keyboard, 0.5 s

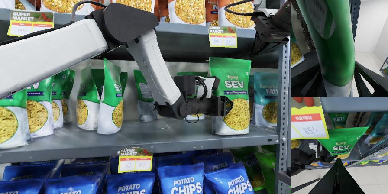R 327 -119 410, -10 55 83, 99 0 12, 0. L 287 42 506, 91 -1 40, 40 0 -91, 66. Camera 156, 0 3 100, 100 0 0

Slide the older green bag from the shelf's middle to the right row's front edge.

L> a2 r1 s1 z32
